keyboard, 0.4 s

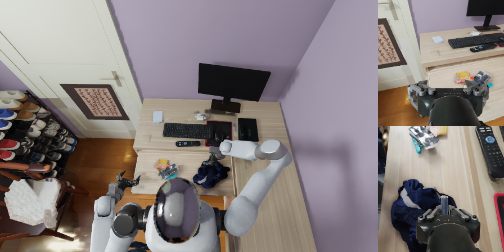R 113 1366 533, -36 93 3, 11 1 99, 19. L -381 1220 415, 21 57 79, 96 2 -28, 102. Camera 1422, -1 85 53, 100 2 0

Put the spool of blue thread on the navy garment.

R> d2 f12 w1 x19
